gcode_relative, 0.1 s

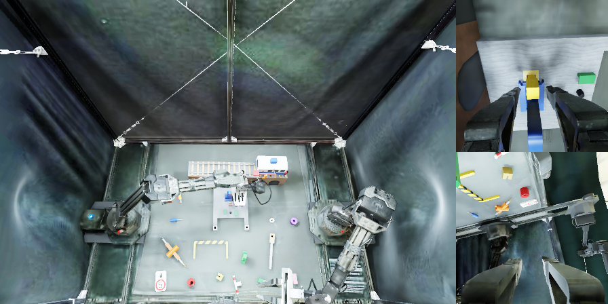R -272 -105 233, 4 89 -46, -97 15 20, 23. L 116 -37 61, 0 -2 -100, -100 -3 0, 28. Camera -228 7 1228, 44 0 -90, 0 -100 0

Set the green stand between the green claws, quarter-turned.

T1 G91 G1 X0.0 Y0.0 Z0.0 A0.0 B0.0 C0.0 S23.5
T2 G91 G1 X-0.6 Y0.5 Z0.1 A0.0 B0.0 C0.0 S29.1
